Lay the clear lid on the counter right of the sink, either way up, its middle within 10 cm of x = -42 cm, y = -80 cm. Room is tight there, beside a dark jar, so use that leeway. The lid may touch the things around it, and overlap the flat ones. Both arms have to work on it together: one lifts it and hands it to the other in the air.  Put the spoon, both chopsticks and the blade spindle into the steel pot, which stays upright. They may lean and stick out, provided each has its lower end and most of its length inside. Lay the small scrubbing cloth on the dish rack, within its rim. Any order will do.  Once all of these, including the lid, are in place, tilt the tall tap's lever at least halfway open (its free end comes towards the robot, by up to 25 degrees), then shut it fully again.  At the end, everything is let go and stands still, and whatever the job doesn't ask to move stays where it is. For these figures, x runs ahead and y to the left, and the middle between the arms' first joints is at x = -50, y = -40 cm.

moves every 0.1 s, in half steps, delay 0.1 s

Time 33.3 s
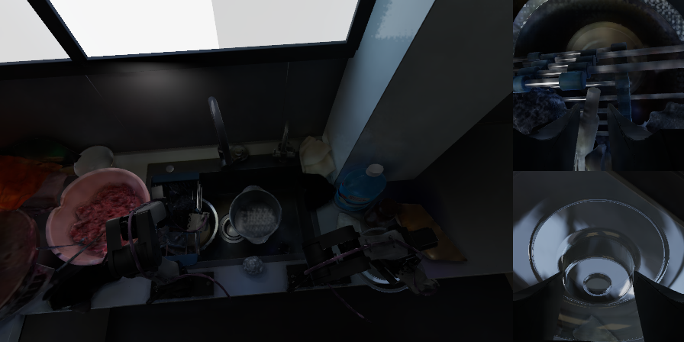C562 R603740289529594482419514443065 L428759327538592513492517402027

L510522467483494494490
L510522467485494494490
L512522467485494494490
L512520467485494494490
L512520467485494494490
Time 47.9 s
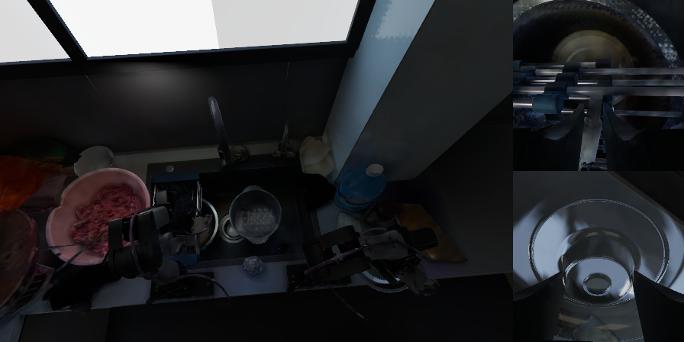C562 R603740289529594482419514443065 L430762323538591513500514401018

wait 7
L496490504504498502490
L495478506508498503490
L495462510512496503490
L497454508514496503490
L499450510516494504490
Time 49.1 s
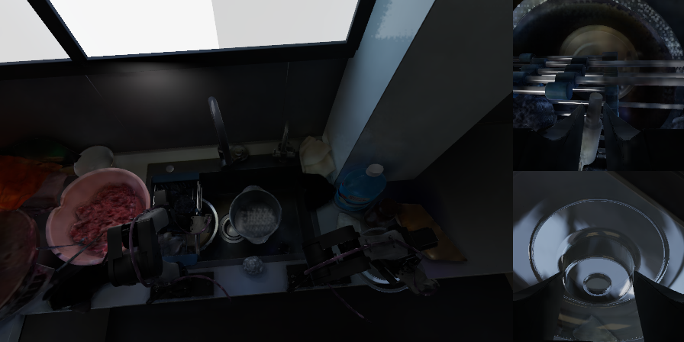C562 R603740289529594482419514443065 L429758325536592517500519402018

L501446512518494502490
L503452508516494502490
L505460507514494499490
L506478503508496499490
L506492497
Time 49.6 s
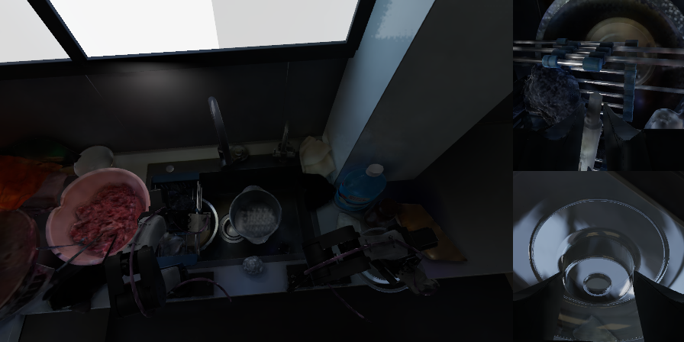C562 R603740289529594482419514443065 L428747327532590531503531405018

L507500493
L507502495
L507502495
L507500495
L507502495
L507500495
L507500495
L507500495
L506502497
L506502497
L504502496
L504502496
R500500500500502500523 L506490497502498498490
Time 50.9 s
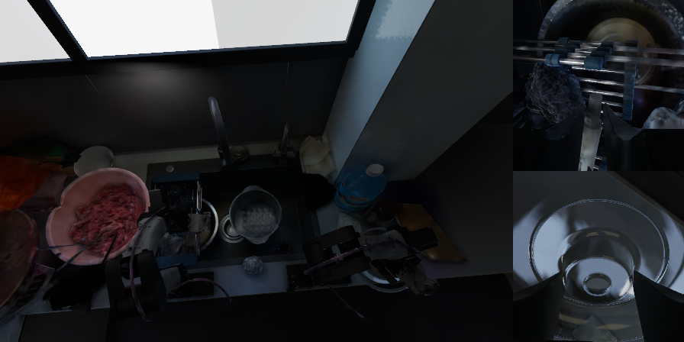C562 R603740289529594482419514443065 L429747327533590530503531405018

R500500500500502500523 L508476499506498499490
R500500500500502500519 L510456501514496501490
R500500500500500500500 L510442503520494502490
R500488500500500496500 L530436499517492492490
R498474500503498490500 L551436495510492481490
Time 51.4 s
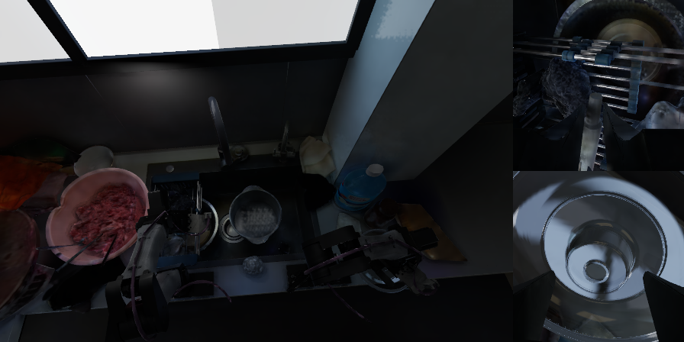C562 R603739289529594482419514443087 L430740326531587537504538408018

R494454499504498482500 L584438489494492465490
R490440499506496477500 L610432489485494450490
R504430500504496480500 L624428485474492443490
R520424502503496486500 L632428472466492440490
R558410506501496494500 L637434460454494441490
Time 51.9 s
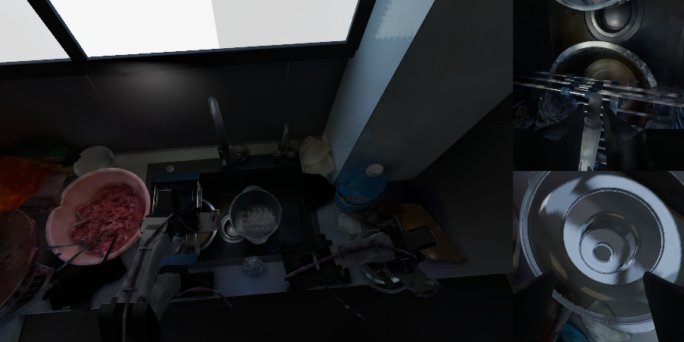C562 R602729288541590485422526443087 L447730320548583529512527404018

R586398509501496494500 L640442452444494442490
R614414510 L642466451435498447490
R624434511 L644484451429500450490
R616456510502494500500 L640512467432500461490
R600468508 L635528480437500469490
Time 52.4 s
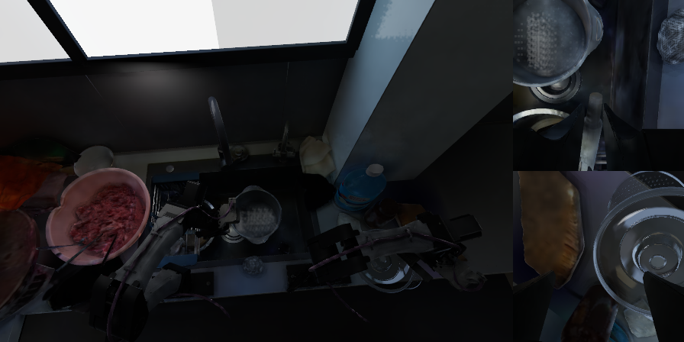C562 R623711291545588485423529443087 L473727311570572500512488401018

R574476504502496498500 L620542509453492489490
R558480502 L603550533469486505490
R532490501 L585540575496476520490
R518494500 L569534608515468532490
R500510498500496504500 L555526626528462535490
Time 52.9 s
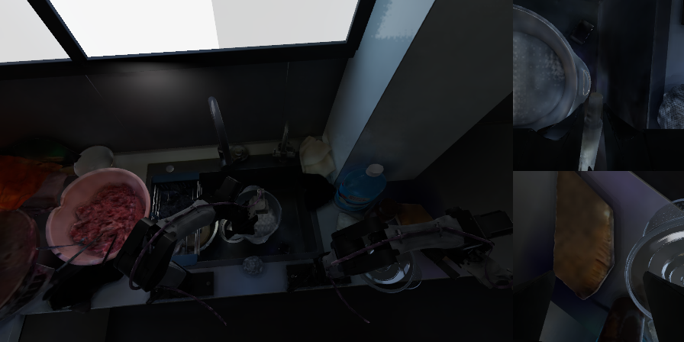C562 R636707292546587485424531443087 L495738317571570490515471405018

R492520497499496508500 L548526634537460534490
R492520495499496508500 L536532616533464528490
R492520495499496508500 L530538600530468523490
R492520497499496508500 L519538568518476516490
R492520497499496508500 L515534550513484509490
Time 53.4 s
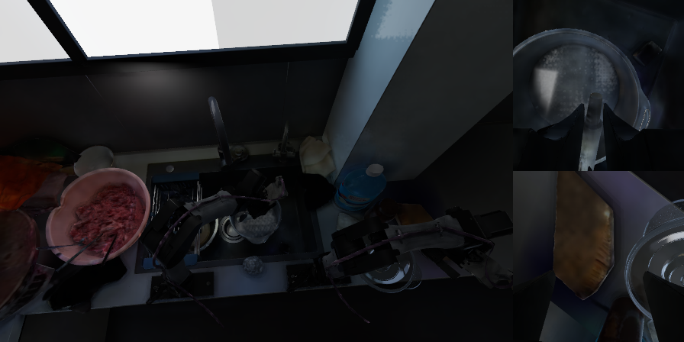C562 R636707292546587485424531443087 L504746337556581516536494407018

R492520497501498508500 L511518533508490505490
R492520495501498508500 L511506525506494501490
R492520497501496508500 L514498520
R492520497499498508500 L514496518
R492520497499498508500 L514496516
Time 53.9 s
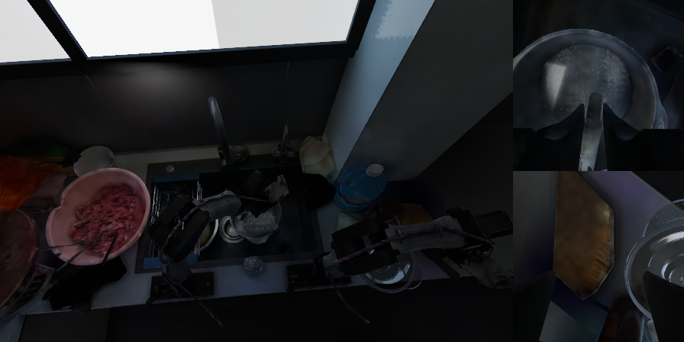C562 R636707292546587486424531443087 L504749340552582522540498409018

R492520495499498508500 L514496516
R492520495499498508500 L514496516
R492520497499498508500 L514496516
R492520497499498508500 L514496516
R492520495499498508500 L511498513
R492520495499498508500 L507500507
R492520495499498508500 L504500502
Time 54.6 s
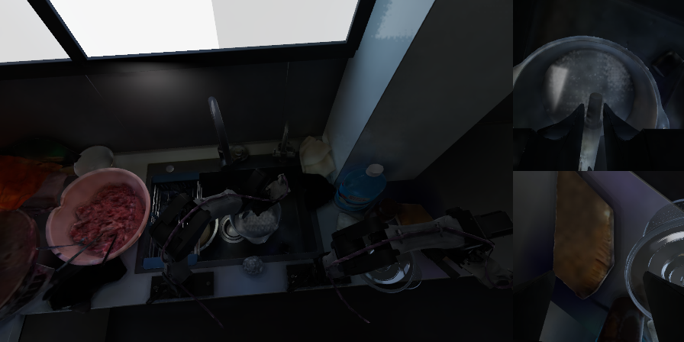C562 R636707292546587486424531443087 L505749341553582523541499409018

R492520497499498508500
R492520497499498508500 L502498504
R492518497499498508500 L502500504
R492518497499498508500 L502500504
R492518497499498508500 L502500502
R492518497499498508500
R492518497499498506500
R494514497499498506500
R496510498
R498508498
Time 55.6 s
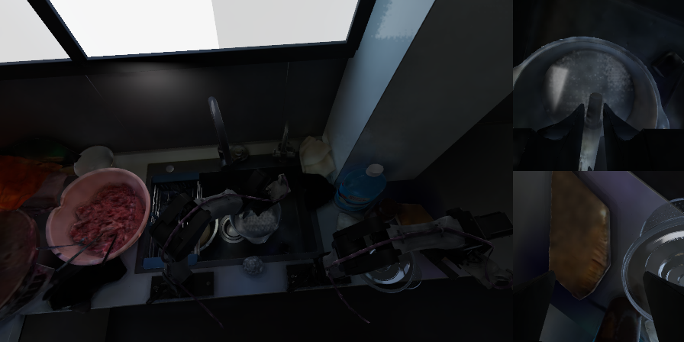C562 R635709292544588486424529442087 L505749341553582523541499409018

R498506500
R498504500
R498504500
R498504500
R498504500
R498504500
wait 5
L502516502
L504534504
L500568500
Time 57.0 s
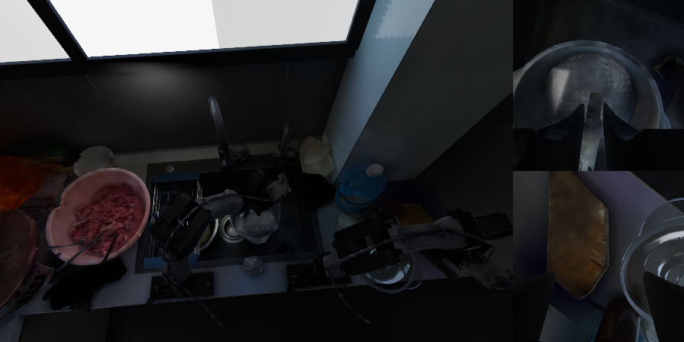C562 R635710291544589486424528442087 L506750343554581524541500409018

L495592493
L486606484493500505490
L477616473489500509490
L475606471489500509490
L475594471491500509490
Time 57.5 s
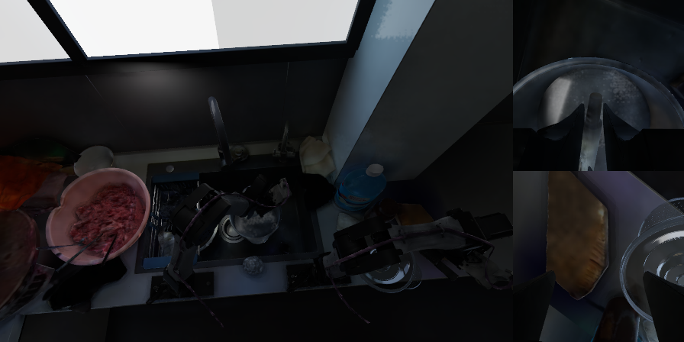C562 R635710291543589486424528442087 L509766346555579526541502409018

L475578471491500507490
L475570471493500507490
L475558471493500507490
L475548471491500507490
L477534471491502505490
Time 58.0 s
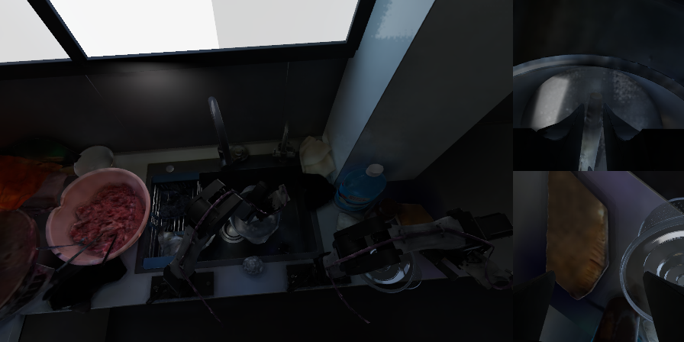C562 R635710291543589486424528442087 L509778345555580526541501409018

L479524474493502505490
L480516476494502503490
L480516476494502503490
L480516476493502505490
L479516474493502505490
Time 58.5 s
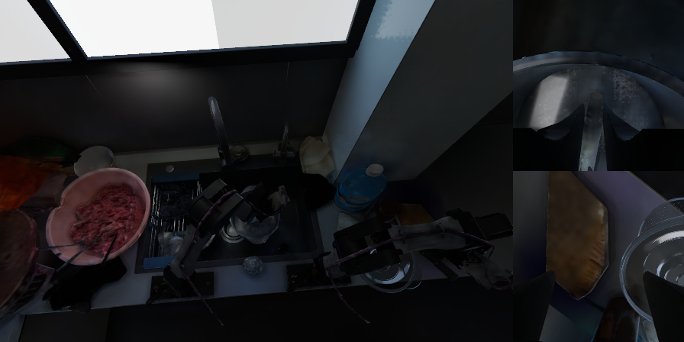C562 R635710291543589486424528442087 L508779345554580526541501409018

L479516474493502505490
L479516474493502505490
L479516474493502505490
L479516474493502505490
L484512480496502504490
L491506489
L497502494
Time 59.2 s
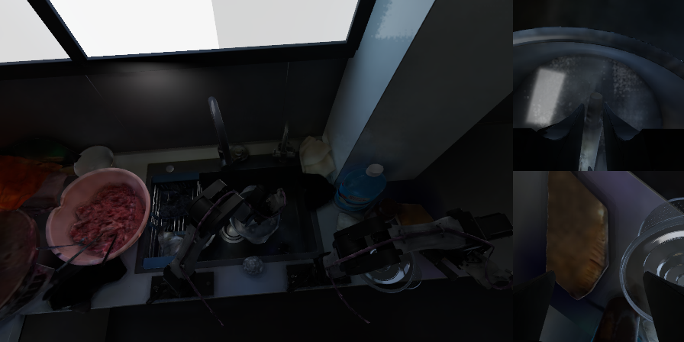C562 R635710291543589486424528442087 L506781342553582524541500409018

L498502496
L498502496
hold
hold
L498502496
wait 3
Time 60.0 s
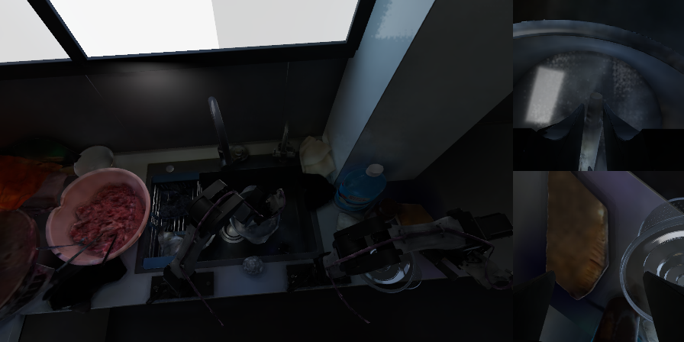C562 R635710291543589486424528442087 L506781342552582523541500409018

L500508500
L502516500
L500522498
L500524498
L502512500
L504504502
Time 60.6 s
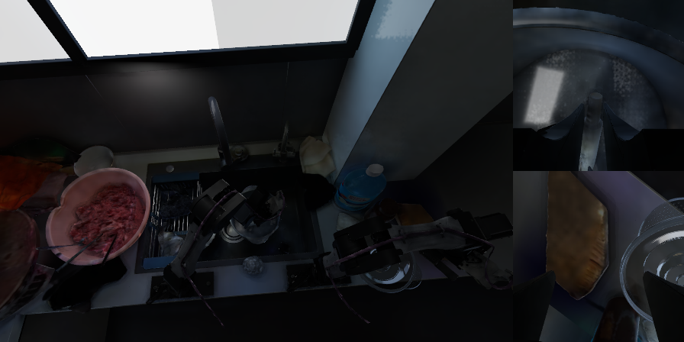C562 R635710291543589486424528442087 L505785341552582523541500409018

L506498505
L506498505
L506498505
L506498505
L506498505
L506498505
L506498505
L506496505
L506496505
L505496507
L505496507
L505496507502500498527
L505496507504500498527
L503496506502500498522
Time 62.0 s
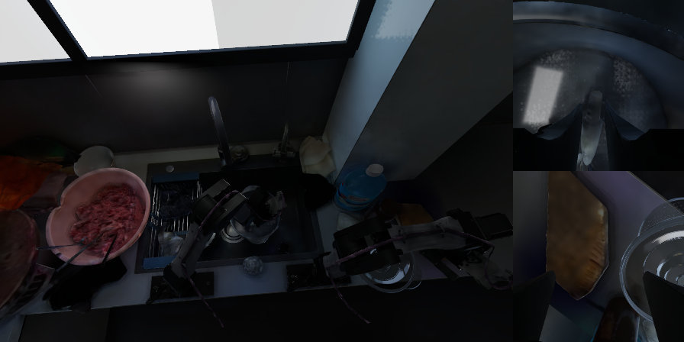C562 R635710291543589486424528442087 L505785341553582523540500409032

L502498502
L500484502
L498470502498498502500
L496442502
L501406510500500498500
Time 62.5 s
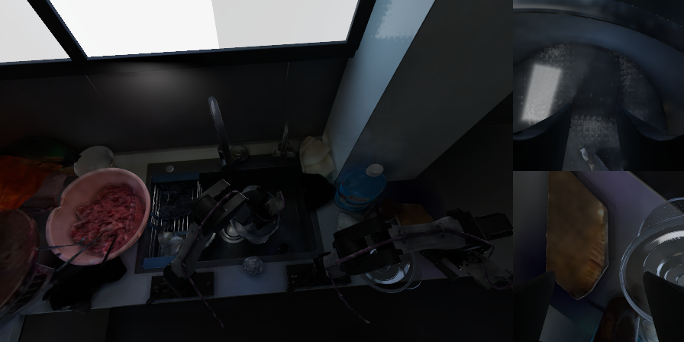C562 R635710291543589486424528442087 L504786340550584520540498409044

L505366513504500496500
L501348506504500498500
L493336493504498502500
L490328483506496505500
L491322475508494505500
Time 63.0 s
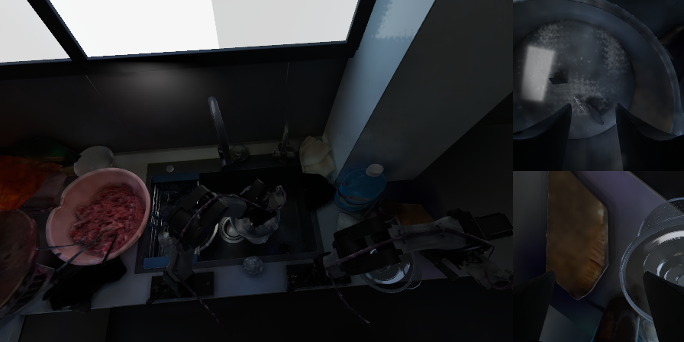C562 R635710291543589486424528442087 L500764335545588513540493409044

L493322467509492507500
L488330457509490509500
L485336452509488511500
L480346438507486511500
L479352429507486511500
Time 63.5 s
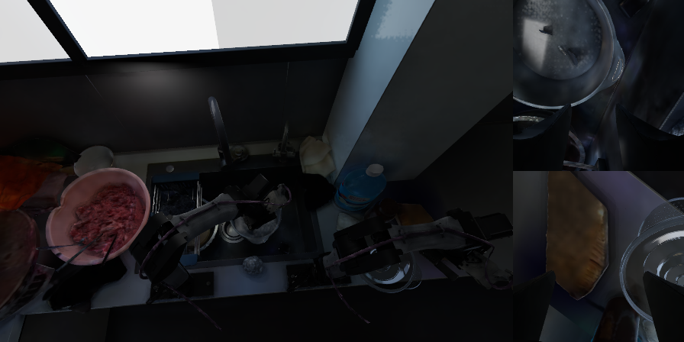C562 R635710291543589486424528442087 L495733321535593509540494409044

L479368411507486513500
L482380400505486513500
L488418388505488515500
L492450385503488514500
L497496409505486515500
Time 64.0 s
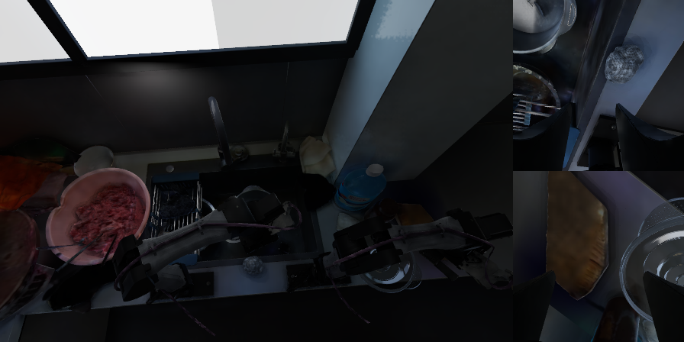C562 R635710291543589486424528442087 L492712296521598504538495408044

L505526436505484511500
L501538472507482507500
L491548491505484509500
L486534503505488509500
L485520505505492509500
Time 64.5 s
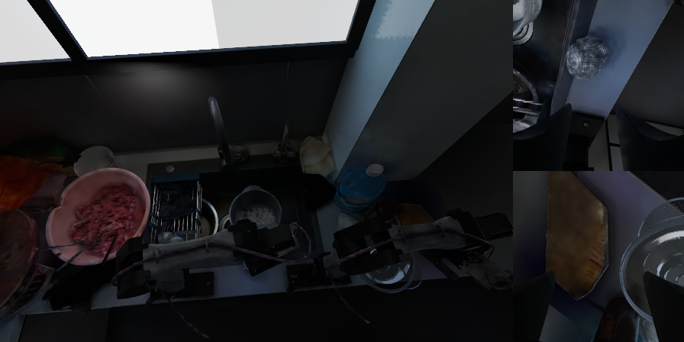C562 R635710291543589486424528442087 L495716284518598503541496409044

L485510505507494507500
L487508507508494505500
L487508507508494505500
L485508506506494505500
L485508506505494507500
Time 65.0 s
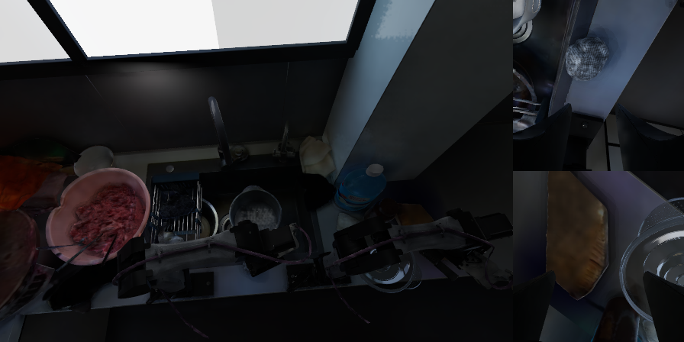C562 R635710291543589486424528442087 L495717284517598504542496409044

L485508506505496507500
L485508506506496505500
L485506506506496505500
L485506506506496505500
L485506506506496505500
L485506506506496505500
L481526508505494507540
L481544510505492509540
L485562508503494506526
L491572507504496504505
L489578505501496506500
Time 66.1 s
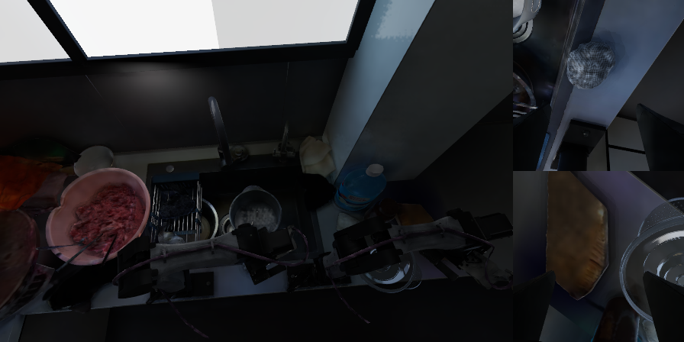C562 R635710291543589486424528442087 L494725285516599506543498410085

L485580505501496508500
L486570503501498506500
L486560503501498506500
L486544503501498506500
L488536503
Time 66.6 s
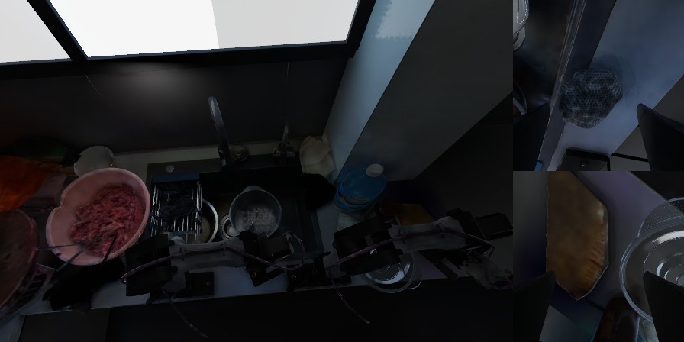C562 R635710291543589486424528442087 L493739285515599505543499410086

L490522503
L490512503
L500500504502498500500
L508494503502500498500
L508494503
L508494505
L507494507
L507494507
L508494505
L508494505
L508494505
L508494505
L508494505
L508494505
L508496505
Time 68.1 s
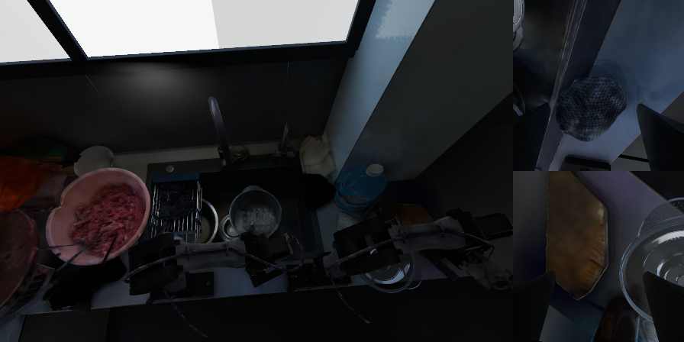C562 R635710291543589486424528442087 L493742285514599506543499410086

L504498504
L502500502
hold
L500500500502500500460
L502498500502502500460
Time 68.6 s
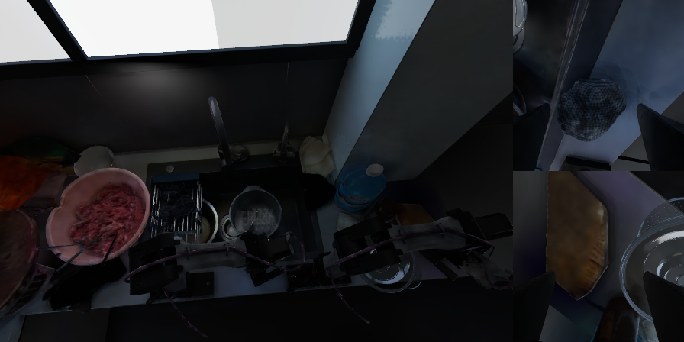C562 R635710291543589486424528442087 L493742285514599506543499410078

L502498502500500500460
L502498500500498500475
L500500498500498500478
L500500498500500500479
L500484500501500494479
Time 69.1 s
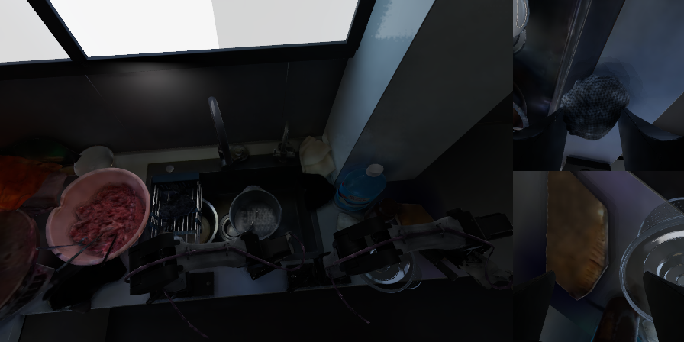C562 R635710291543589486424528442087 L493742285514599507544500410046

L502468500503500488480
L498438502504502478490
L491412505507502471490
L461402524507508473490
L431404541506514477490
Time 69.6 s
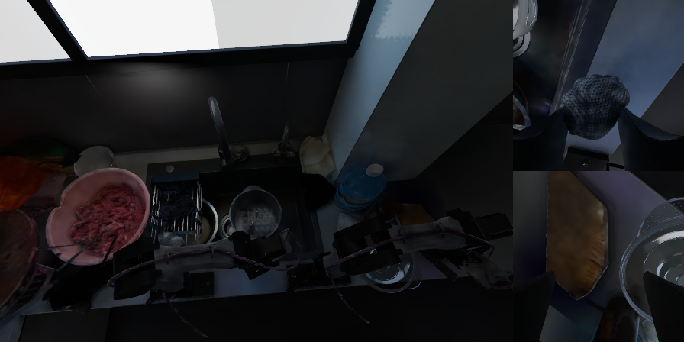C562 R635710291543589486424528442087 L492733286523597510544498410046

L399426562507520487490
L384444566507528493490
L374470565504534500490
L377484559502538502490
L383500556500542502490
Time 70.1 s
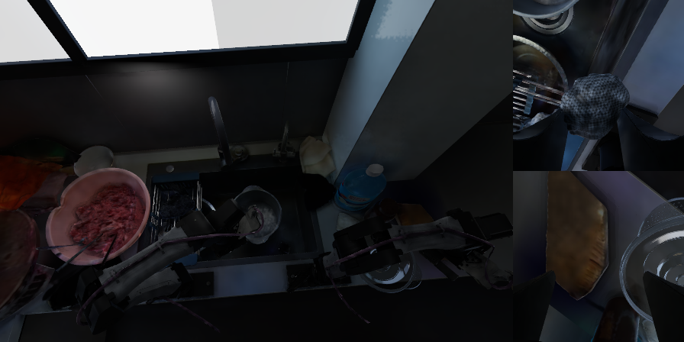C562 R635710291543589486424528442087 L467720301525596513544501410045

L387508557500542502490
L391520559500544500490
L391532559498544500490
L399546560498546498490
L407556563501546494490
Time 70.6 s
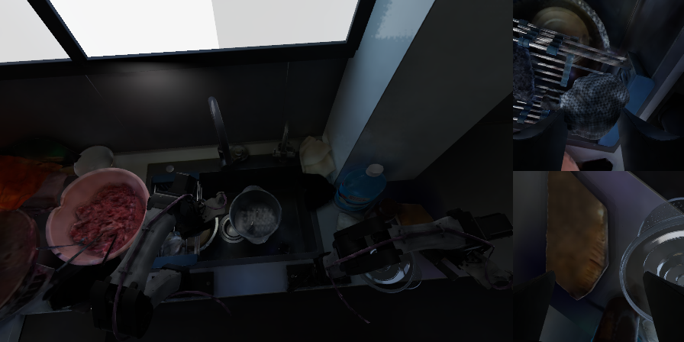C562 R635710291543589486424528442087 L440724313520598506537499407045

L425570561505544492490
L440582552505538490490
L473590531503530490490
L497600508497522490490
L519596488495516489490
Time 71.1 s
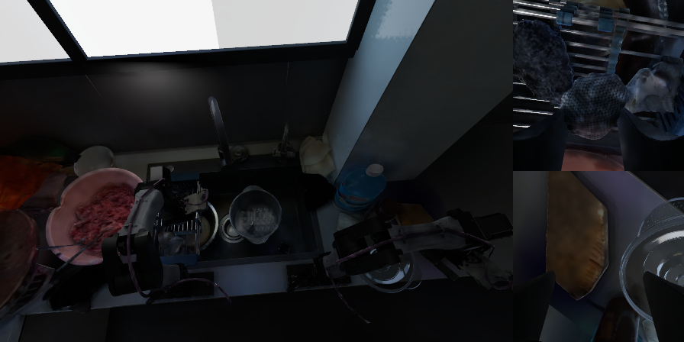C562 R635710291543589486424528442087 L423739327519598506520502402045

L524588482493510489490
L527574475493506489490
L527566473493504489490
L529552471493504489490
L527542473493502489490
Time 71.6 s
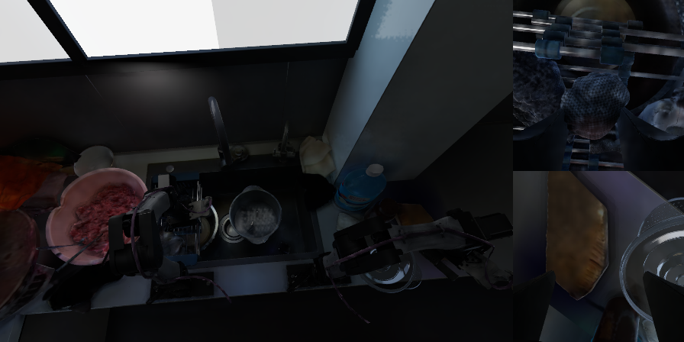C562 R635710291543589486424528442087 L423754328519598505517502401045

L525528474493502489490
L523520474495502489490
L523514476495500489490
L523512476495500489490
L522510478495500489490
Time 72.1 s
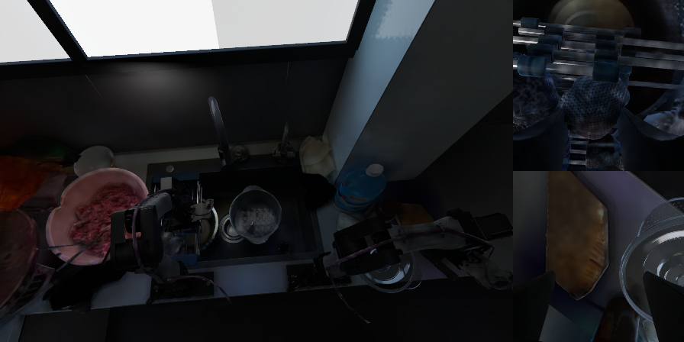C562 R635710291543589486424528442087 L424757328520598505516501401045

L522510478495502489490
L522510478495502489490
L522510478495502489490
L520510478495502489490
L520510478495500489490
L518508484497500492490
L516508486497500492490
L514508485497500492490
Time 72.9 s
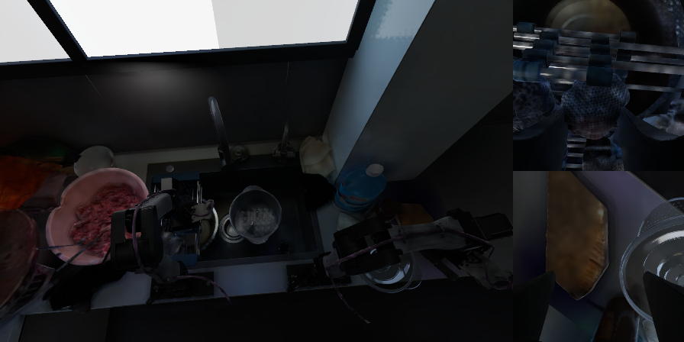C562 R635710291543589486424528442087 L425758327521598504516500401045

L514506485497500494490
L514506485497500494490
L514506485497500494490
L512508485497500494490
L512508485497500494490
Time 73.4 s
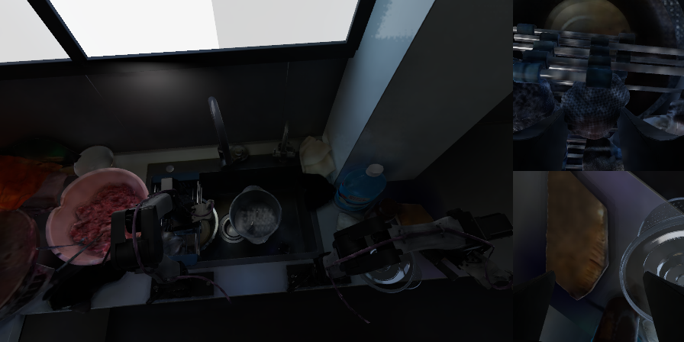C562 R635710291543589486424528442087 L425758327521598504516500401045

L512508485497500494490
L512506485497500494490
L512508485497500494490
L511506489
L509504491
L509504491
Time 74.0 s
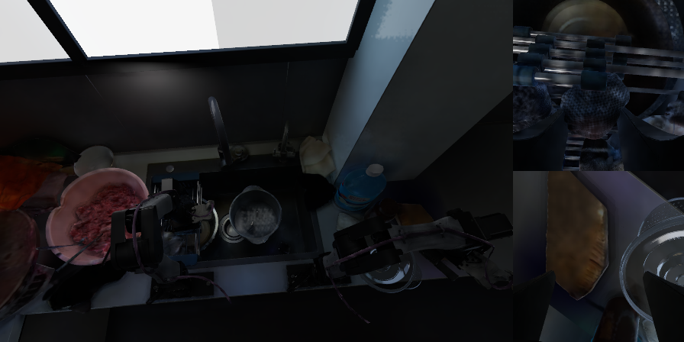C562 R635710291543589486424528442087 L426758326522597503516500401045

L509504491
L509504491
L509504491
L509504491
L507504493
L505502494
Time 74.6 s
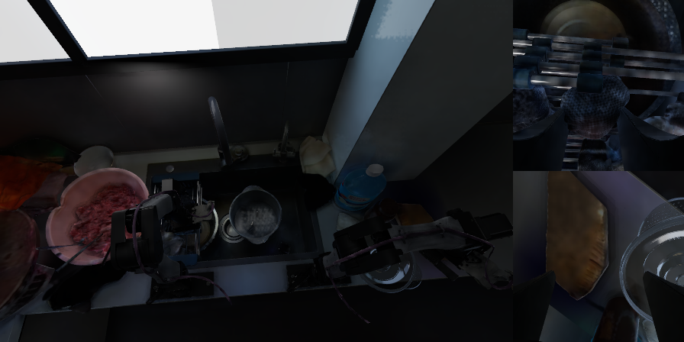C562 R635710291543589486424528442087 L426758325523597503516499401044

hold
hold
hold
hold
hold
hold
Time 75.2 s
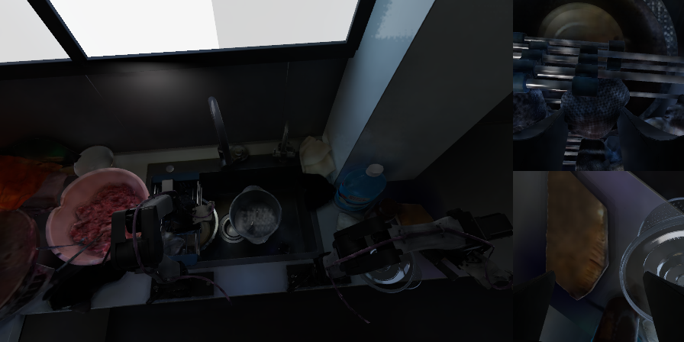C562 R635710291543589486424528442087 L427759325524597502516499401044

hold
hold
hold
hold
L500498502502502500521
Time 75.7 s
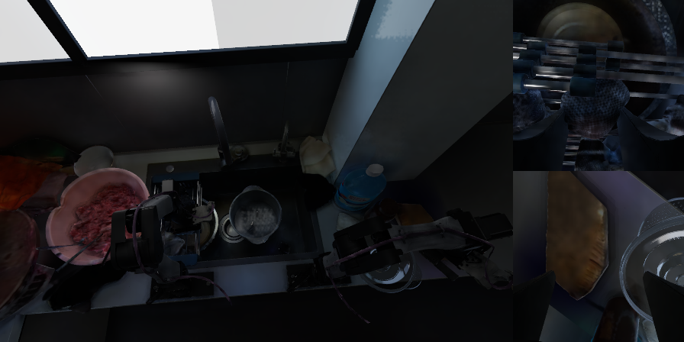C562 R635710291543589486424528442087 L427759325524597502516498401044

L500498504502504500521
L500498502502502500516
hold
L500482504504500500500
L497468506510500503500
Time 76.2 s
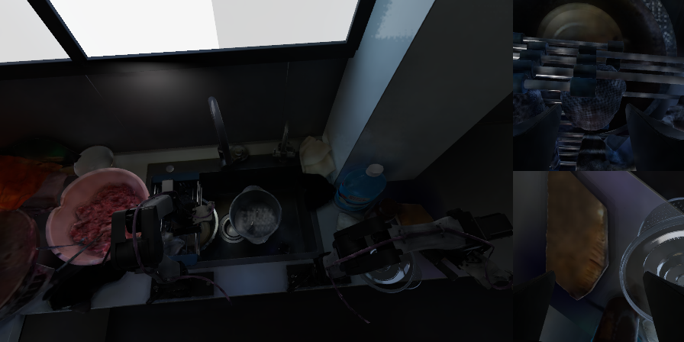C562 R635710291543589486424528442087 L427759325524597502516498401064

L497436512520498504500
L497414510526498505500
L496390500527490507500
L493374489529482507500
L482356476531466509500
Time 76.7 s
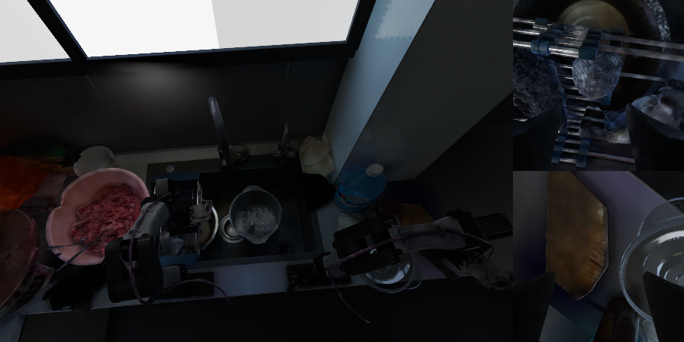C562 R635710291543589486424528442087 L427742322522596515519511403064

L469340473535454512500
L447336466534436518500
L428340454530422519500
L406356440526404523500
L389364430523394527500
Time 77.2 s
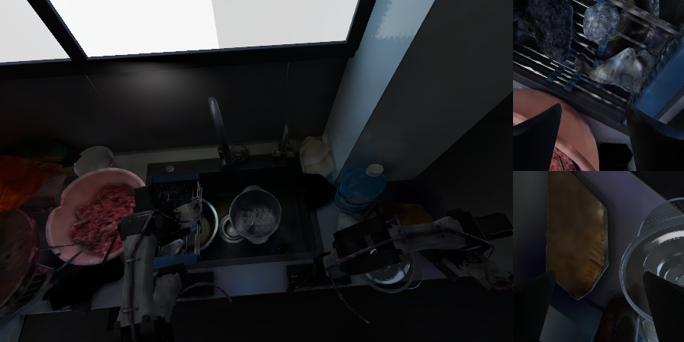C562 R635710291543589486424528442087 L422715312509593535548527416064

L376380419519384530500
L369390408515378532500
L366412399507374531500
L364428393501374528500
L381468405489394511500
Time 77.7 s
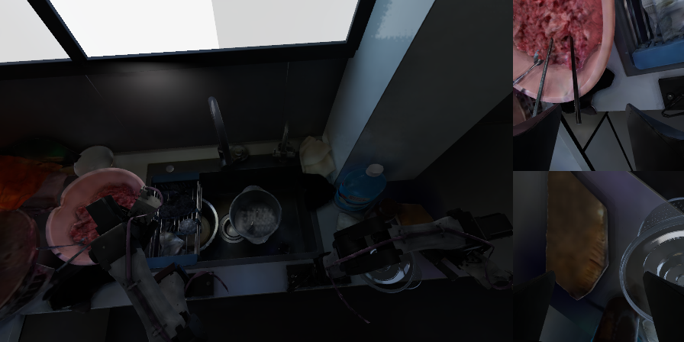C562 R635710291543589486424528442087 L399695296465587534587544476064

L396496421482414498500
L429512448483446490500
L453512469487466491500
L472498483494482497500
L479484490497490506500
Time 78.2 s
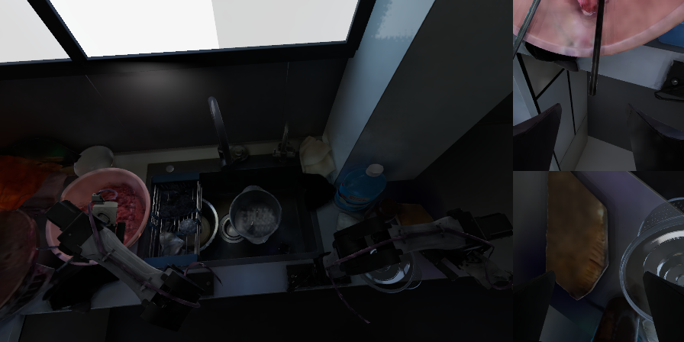C562 R635710291543589486424528442087 L384700284465594506593534512064

L483476492499494510500
L483474494499494510500
L485476494499494510500
L485476494499496510500
L485478494499496510500
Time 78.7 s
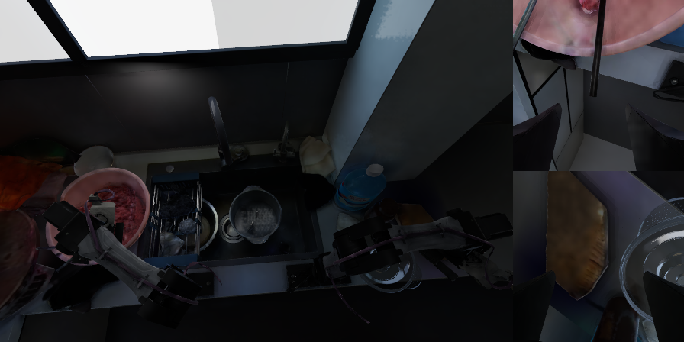C562 R635710291543589486424528442087 L384700284466594505593533514064

L485478494499496510500
L485478494499496510500
L485478492499496510500
L485478494499496510500
L487480493499496508500
L487482493499496508500
L486482495499496508500
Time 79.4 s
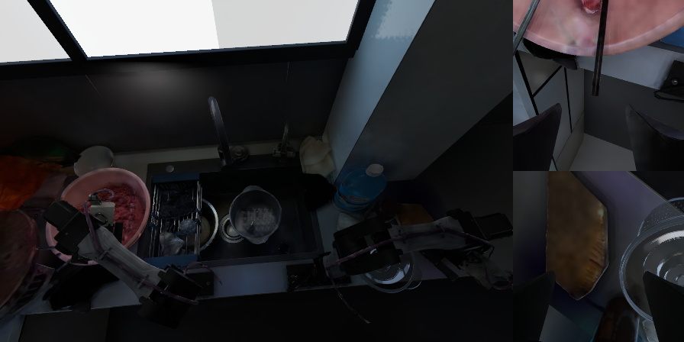C562 R635710291543589486424528442087 L383700284465594506593534514064

L488484495497498508500
L488482495497498508500
L488484495499498508500
L488484495499498508500
L488484495499498508500
L488484495499498508500
L490484495499498508500
L490484495499498506500
L490484495497498506500
L490484495499498508500
L487494493498496502466
L485506488494496497466
L485522488493494487481
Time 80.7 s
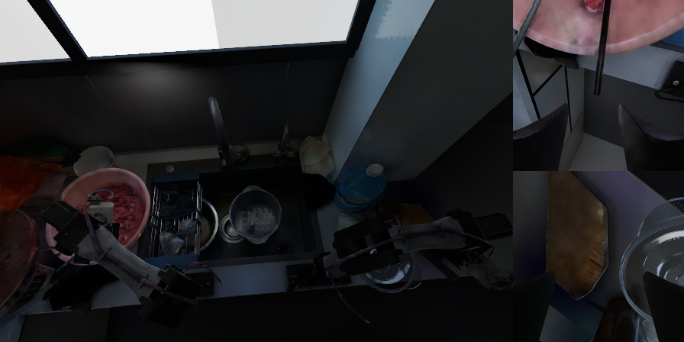C562 R635710291543589486424528442087 L383700284465594505593534515040

L487534491492494479500
L489542493493496473500
L492546497493496471500
L496538498495498475500
L498530498496498479500
